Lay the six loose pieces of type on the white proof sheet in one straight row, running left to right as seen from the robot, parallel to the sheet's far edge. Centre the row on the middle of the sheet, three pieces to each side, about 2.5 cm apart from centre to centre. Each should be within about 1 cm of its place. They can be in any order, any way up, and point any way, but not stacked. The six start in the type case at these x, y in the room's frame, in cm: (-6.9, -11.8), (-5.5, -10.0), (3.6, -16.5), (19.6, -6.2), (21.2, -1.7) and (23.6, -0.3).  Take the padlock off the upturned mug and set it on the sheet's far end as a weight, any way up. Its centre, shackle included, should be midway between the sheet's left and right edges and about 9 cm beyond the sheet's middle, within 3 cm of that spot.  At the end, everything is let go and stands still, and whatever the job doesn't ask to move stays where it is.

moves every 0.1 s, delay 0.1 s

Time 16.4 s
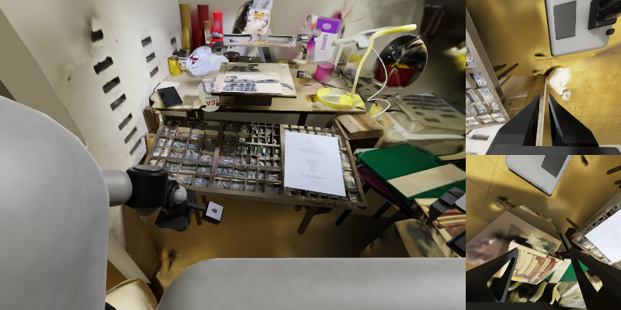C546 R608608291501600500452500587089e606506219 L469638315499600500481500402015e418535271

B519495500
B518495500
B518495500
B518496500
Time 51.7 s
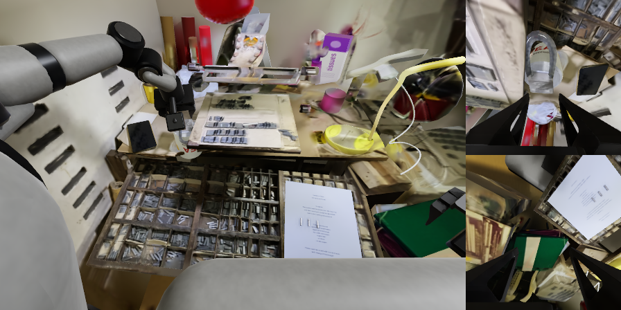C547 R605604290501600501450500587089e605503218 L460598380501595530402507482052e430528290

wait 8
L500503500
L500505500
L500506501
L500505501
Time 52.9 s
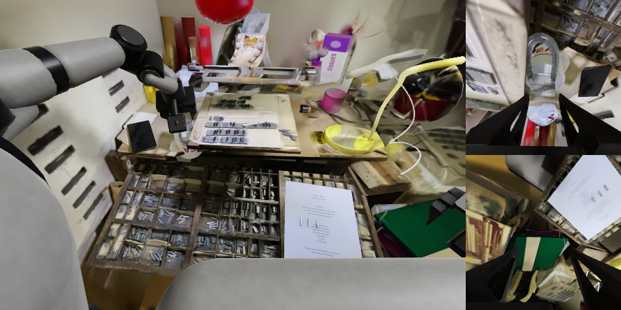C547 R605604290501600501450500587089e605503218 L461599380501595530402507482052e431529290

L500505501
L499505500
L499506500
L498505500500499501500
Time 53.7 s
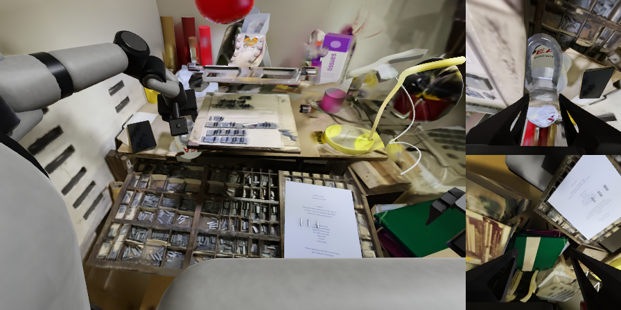C547 R605604290501600501450500587089e605503218 L461601380501595530402507482052e431530291

L495506496499500504500
L496503498500500502460
L497502499500499502460
L497502499500499501460
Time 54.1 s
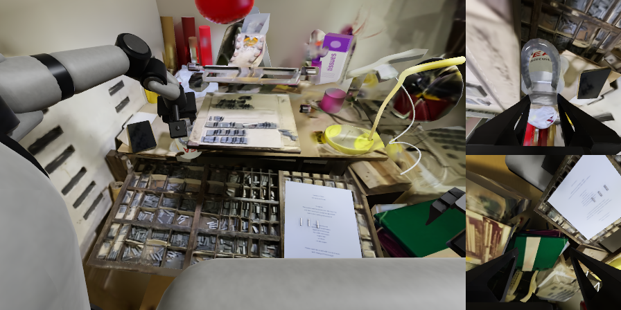C547 R605604290501600501450500587089e605503218 L460603379498596530402504482046e431530290

L497502498500500501460
L498502498499500501460
L497502498
L499502499
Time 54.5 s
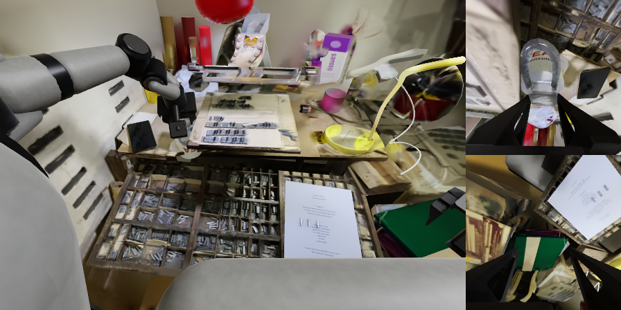C547 R605604290501600501450500587089e605503218 L460603379498595530402503482046e431530290

L498502499
L498501499
L499501499
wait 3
L496499500
L493496500
L488490499
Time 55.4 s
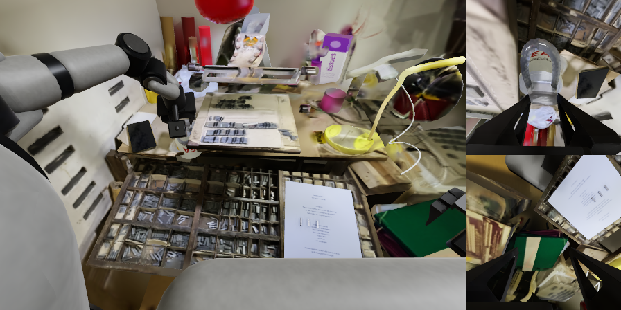C547 R605604290501600501450500587089e605503218 L459603379497596529402502482046e430529290

L484483499
L488477490
L497471482503500499490
L502484465504503499490
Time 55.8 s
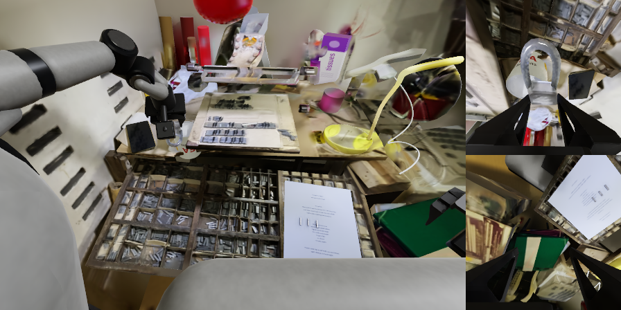C547 R605604290501600501450500587089e605503218 L453600373496596526402501482046e427527286

L499501452505503499490
L496515441503503499490
L496515443504503500490
L512517449504504499490
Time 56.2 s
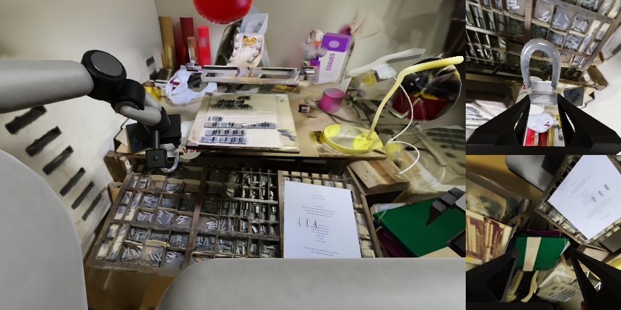C547 R605604290501600501450500587089e605503218 L454605351497596528401501487046e419520270

L526520455505504499490
L544523469505505499490
L555525478503505499490
L564523491504505499490
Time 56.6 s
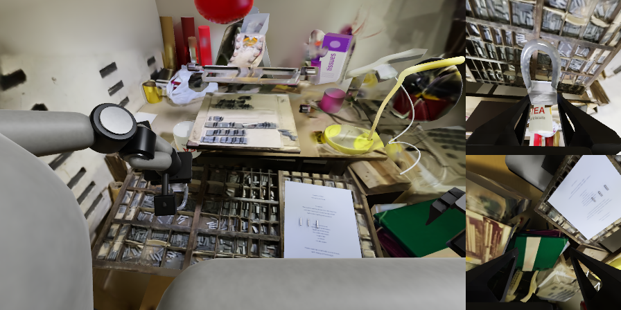C547 R605604290501600501450500587089e605503218 L465615333497595531400500492046e417520263

L571521496503506498490
L571522497503506498490
L571522496503506498490
L571523496502505498490
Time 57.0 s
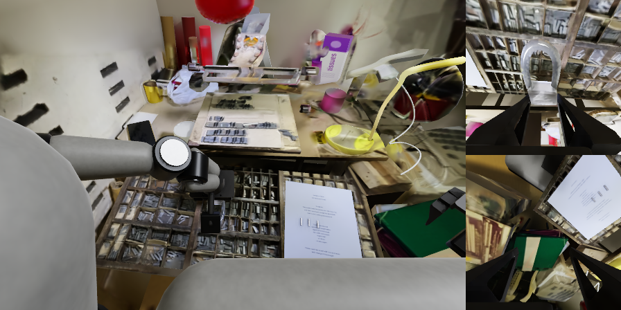C547 R605604290501600501450500587089e605503218 L490626330498594534400499499046e422533277

L572521499503505498490
L575516503503505498490
L576512506503505498490
L578505514503505497490
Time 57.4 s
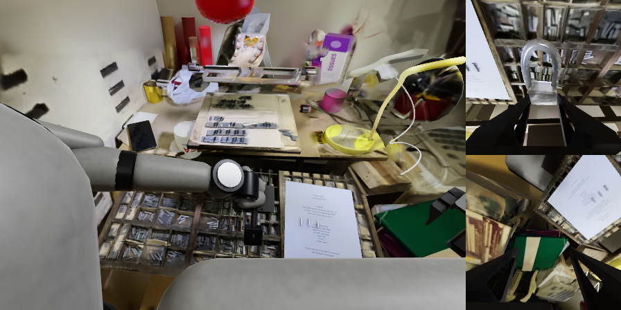C547 R605604290501600501450500587089e605503218 L515637329498593536400496505046e436550292

L578499521504505496490
L577495524503505497490
L577493524503505497490
L577492524502504497490
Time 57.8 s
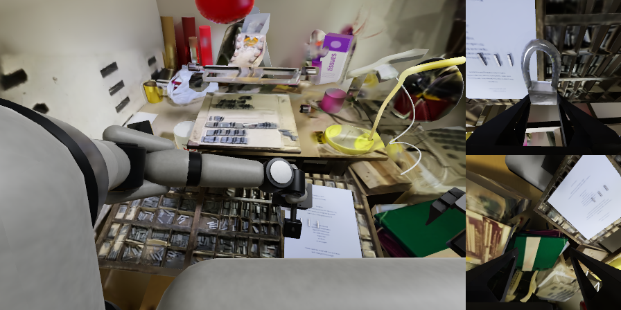C547 R605604290501600501450500587089e605503218 L541641337500592539401495511046e458561301

L577491523502505497490
L568498524502504497490
L560507523502504496490
L538513516501502496490
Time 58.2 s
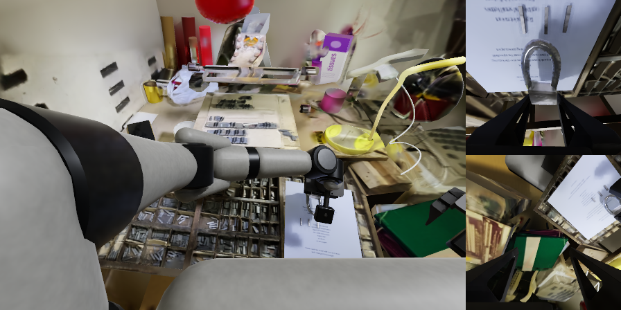C547 R605604290501600501450500587089e605503218 L565644348500591541402493516045e482564304

L523513510500501496490
L513505505500500497490
L509497503500500497490
L506496501
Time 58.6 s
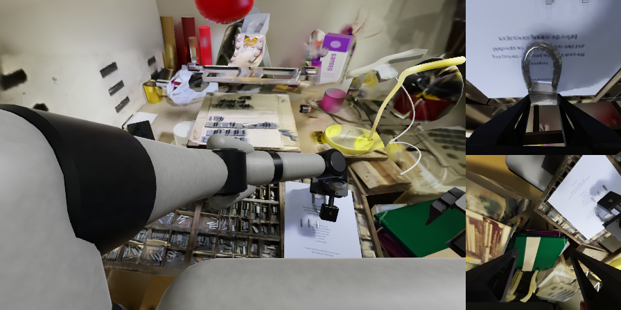C547 R605604290501600501450500587089e605503218 L571649352501591542402494517045e494565302

L507495501
L506495501
L506495501
L505496502
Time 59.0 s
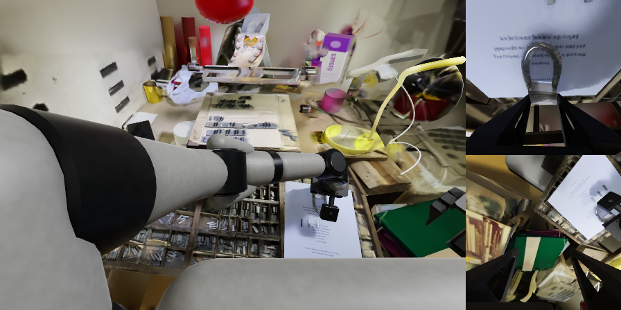C547 R605604290501600501450500587089e605503218 L571649352502591541402494517045e494565302

L504497501
L503498500
L502498500
L502499500
hold
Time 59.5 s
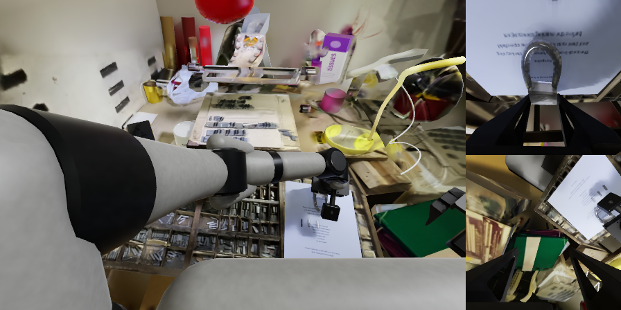C547 R605604290501600501450500587089e605503218 L572648352503591541402496518045e494565302

hold
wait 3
L500501500
L500502500
L500503500500500500518
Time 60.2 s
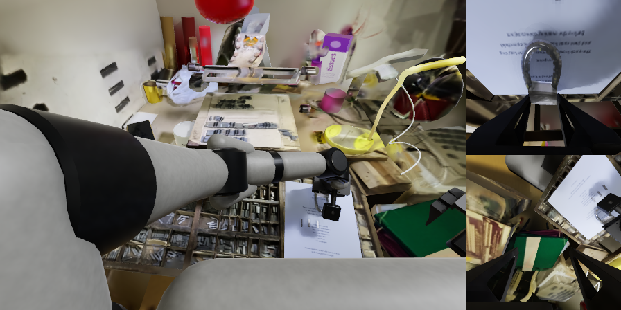C547 R605604290501600501450500587089e605503218 L572648352504591541402496518045e494565302

L500502500500500500518
L500501500500500500516
L498502500
L497502500
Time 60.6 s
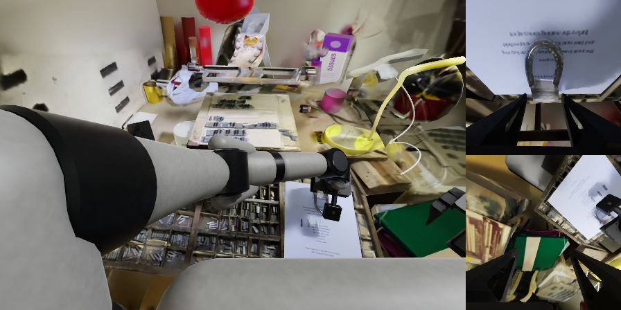C547 R605604290501600501450500587089e605503218 L573648352504591542402497518061e494565302

L497502500
L497496497
L497489494
L494478485499498500500
L488470479500496499500
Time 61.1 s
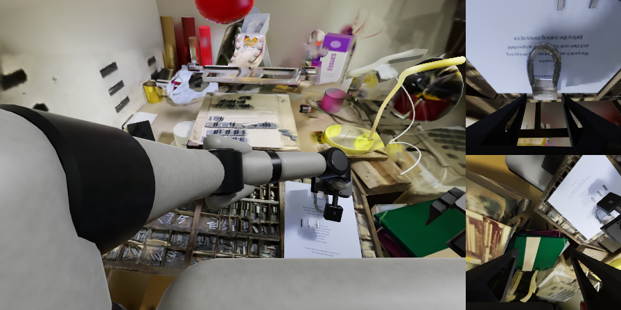C547 R605604290501600501450500587089e605503218 L573645350505591541402497517061e490566302

L469481467498491497496
L451494460496485496500
L435505465495482496493
L430506474494481495495
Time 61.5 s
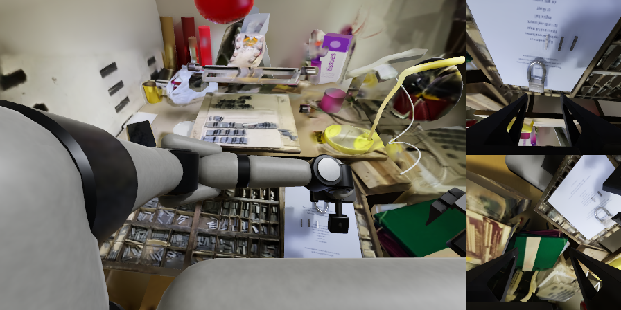C547 R605604290501600501450500587089e605503218 L562636336506591540400506503056e471566302

L426506483494481496493
L425506488494481496495e440486482
L426504493494481496493e443480479
L426502498495482496500
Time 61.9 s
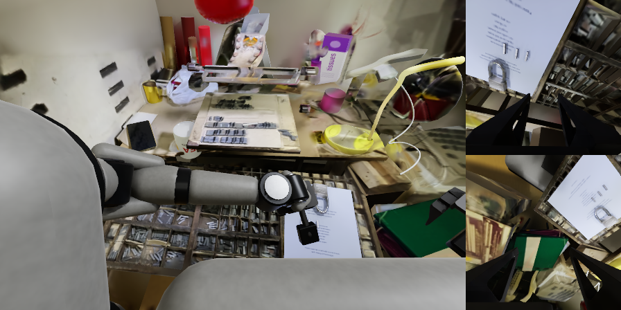C547 R605604290501600501450500587089e605503218 L535637329504594534404513476047e447564295

L428500501495482496494
L427500501495481496500
L427500500495481495494
L427500498495481496495
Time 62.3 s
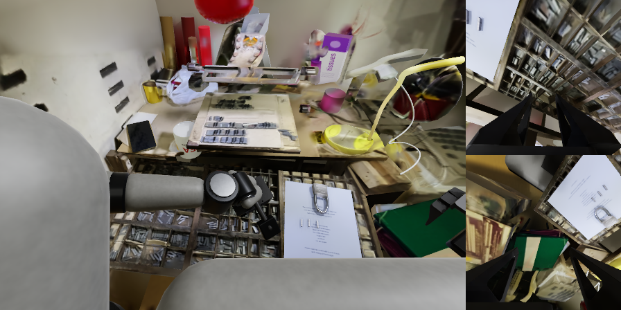C547 R605604290501600501450500587089e605503218 L507636329503595530414518452039e427555283

L427501500495480497493
L429500502495480496495
L431499509495480496493
L433499512495481496500
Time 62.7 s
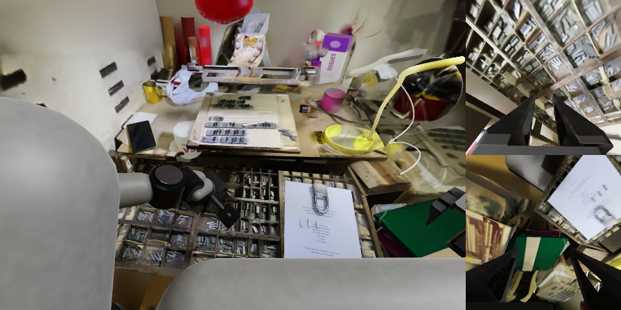C547 R605604290501600501450500587089e605503218 L478636331502597525432520429030e416543270

L436499521495481497494
L437500526495480497500
L443498532496481497493
L446499533495482497495
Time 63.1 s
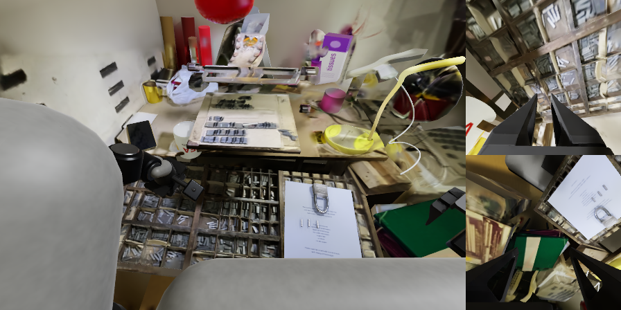C547 R605604290501600501450500587089e605503218 L452634341501598520455518412022e413537266

L451500533495483497494
L458501531496484496500
L476508519496490496500
L488514511497494498500
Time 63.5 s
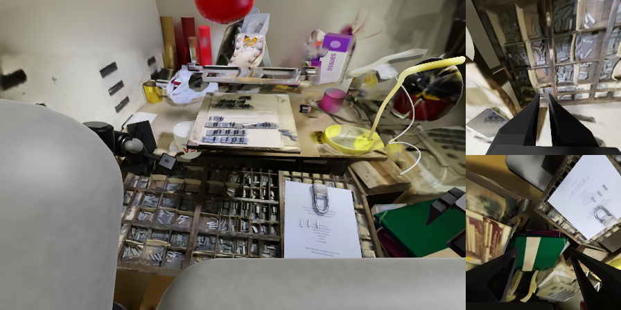C547 R605604290501600501450500587089e605503218 L430633355499599516478516404015e414540269

L502512502498498498500
L506506499
L502500499
hold
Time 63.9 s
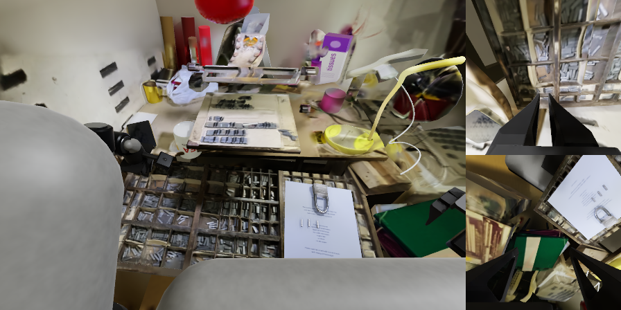C547 R605604290501600501450500587089e605503218 L429637357500599514482514403015e415543272

hold
L509501495499501501500
L517502492499502502500
L516516493
L509528499500502502500
L503530502
